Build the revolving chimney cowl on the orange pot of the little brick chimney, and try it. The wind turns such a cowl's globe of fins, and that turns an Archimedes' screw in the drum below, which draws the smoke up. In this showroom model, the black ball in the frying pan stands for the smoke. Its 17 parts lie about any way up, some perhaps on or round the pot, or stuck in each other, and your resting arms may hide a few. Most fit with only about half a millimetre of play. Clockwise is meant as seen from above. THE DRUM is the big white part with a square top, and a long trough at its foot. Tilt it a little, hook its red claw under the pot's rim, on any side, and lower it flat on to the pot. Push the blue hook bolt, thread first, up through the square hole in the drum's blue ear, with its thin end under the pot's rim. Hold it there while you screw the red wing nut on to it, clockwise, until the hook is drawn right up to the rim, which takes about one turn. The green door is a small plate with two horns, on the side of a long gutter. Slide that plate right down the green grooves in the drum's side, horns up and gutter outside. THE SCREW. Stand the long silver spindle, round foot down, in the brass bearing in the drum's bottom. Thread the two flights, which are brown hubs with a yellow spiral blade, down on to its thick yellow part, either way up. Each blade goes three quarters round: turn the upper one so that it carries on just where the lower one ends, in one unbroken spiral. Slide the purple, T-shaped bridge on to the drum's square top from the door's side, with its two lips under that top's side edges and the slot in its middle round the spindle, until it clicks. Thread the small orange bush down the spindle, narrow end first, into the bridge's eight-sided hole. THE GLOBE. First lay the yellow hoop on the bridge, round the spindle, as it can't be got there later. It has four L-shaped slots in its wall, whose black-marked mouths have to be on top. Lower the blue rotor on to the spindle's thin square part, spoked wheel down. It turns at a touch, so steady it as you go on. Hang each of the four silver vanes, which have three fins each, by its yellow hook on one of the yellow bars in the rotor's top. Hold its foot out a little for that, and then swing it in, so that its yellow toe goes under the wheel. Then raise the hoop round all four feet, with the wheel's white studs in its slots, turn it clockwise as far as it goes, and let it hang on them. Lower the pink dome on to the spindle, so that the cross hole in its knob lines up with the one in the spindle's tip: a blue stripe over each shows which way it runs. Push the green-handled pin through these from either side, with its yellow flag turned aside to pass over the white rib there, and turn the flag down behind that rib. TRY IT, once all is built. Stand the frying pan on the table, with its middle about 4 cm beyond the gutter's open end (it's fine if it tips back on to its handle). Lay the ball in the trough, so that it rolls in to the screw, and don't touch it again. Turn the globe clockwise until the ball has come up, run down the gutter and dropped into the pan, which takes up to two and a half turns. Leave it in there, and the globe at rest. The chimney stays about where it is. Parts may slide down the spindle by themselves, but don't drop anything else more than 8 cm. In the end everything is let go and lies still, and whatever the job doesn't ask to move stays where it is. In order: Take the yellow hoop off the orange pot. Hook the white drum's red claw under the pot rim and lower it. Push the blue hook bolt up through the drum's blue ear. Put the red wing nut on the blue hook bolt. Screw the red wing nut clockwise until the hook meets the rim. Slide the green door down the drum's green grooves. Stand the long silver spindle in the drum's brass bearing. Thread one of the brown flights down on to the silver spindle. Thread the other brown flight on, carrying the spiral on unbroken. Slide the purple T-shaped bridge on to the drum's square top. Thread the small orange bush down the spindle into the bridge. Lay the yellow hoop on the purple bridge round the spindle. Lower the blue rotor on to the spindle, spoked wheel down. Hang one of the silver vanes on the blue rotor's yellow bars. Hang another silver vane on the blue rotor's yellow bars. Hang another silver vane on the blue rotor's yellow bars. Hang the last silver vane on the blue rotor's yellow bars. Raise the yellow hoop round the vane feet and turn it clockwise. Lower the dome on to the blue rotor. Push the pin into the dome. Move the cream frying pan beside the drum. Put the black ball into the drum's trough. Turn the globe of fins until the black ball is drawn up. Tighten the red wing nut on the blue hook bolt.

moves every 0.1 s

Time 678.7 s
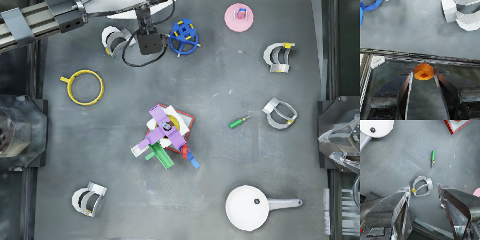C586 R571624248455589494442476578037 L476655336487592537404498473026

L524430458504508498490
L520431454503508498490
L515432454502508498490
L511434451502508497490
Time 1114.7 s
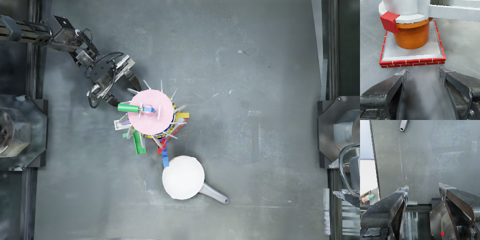C586 R575625232461590482502520598042 L472679274564539434428500430044

L506509487
L505507489
L504505490
L504505490
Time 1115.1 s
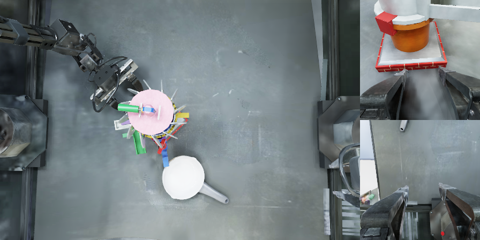C586 R575625232461590482502520598042 L474681272564539434428500430044

L504503489499497501500
L502503488499495501500
L501502488499493501500
L502501486499493501500
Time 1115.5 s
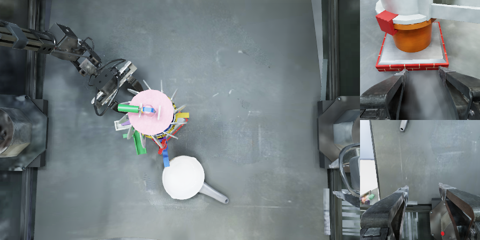C586 R575625232461590482502520598042 L475681271569539439434501425044

L503501484499494501500
L503501481499495501500
L503501480498495501500
L503501479498495501500
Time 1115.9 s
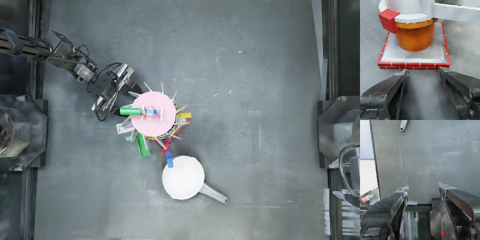C586 R575625232461590482502520598042 L476681270574539445440501420044

L503502479499495501500
L503502480499495502500
L503501480499495502500
L502501480499496501500
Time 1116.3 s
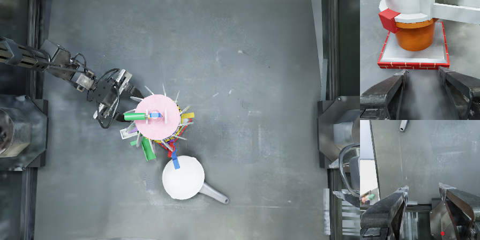C586 R575625232461590482502520598042 L477681268579539452448500414044

L502502480499496501500
L502502481499495501500
L503502481498495501500
L503501480498496501500
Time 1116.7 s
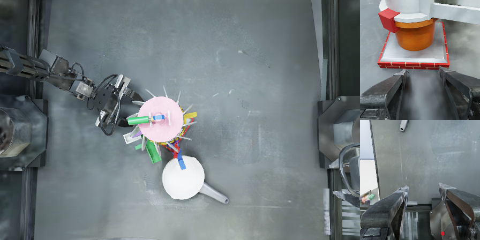C586 R575625232461590482502520598042 L478681265583539460457501410044

L501501483
L499501485
L498502487
L498502488
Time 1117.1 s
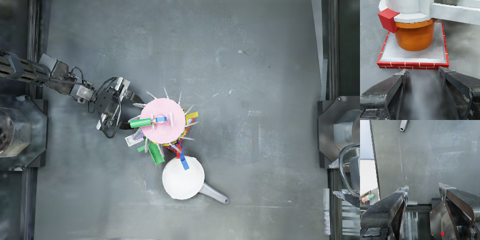C586 R575625232461590482502520598042 L479681264584539462459500409044

L499501488
L498501488
L498502488
L498502488
L499502485499501501500
L500502483
L500502480499500501500
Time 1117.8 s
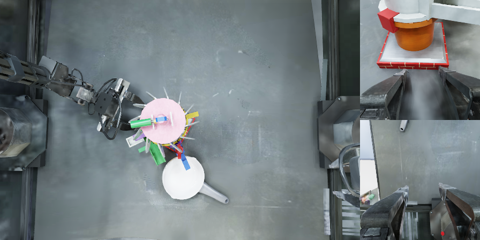C586 R575625232461590482502520598042 L479681263585539464461500408044

L500502481499500501500
L501502480499500501500
L501502481499500501500
L500502481499500502500
